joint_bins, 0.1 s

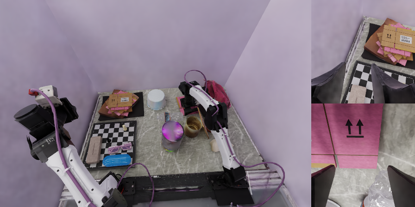R joints 18 147 138 -83 12 103, 473 -154 36, 4 -21 -98, -99 -10 -2, 80. L joints 43 59 78 -37 25 7, 269 459 386, 93 27 -26, 28 -96 0, 40. Camera -82 72 826, 63 -1 -78, -5 -100 -3

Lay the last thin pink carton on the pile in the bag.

128 128 127 130 128 128 234 128 128 128 128 128 128 116
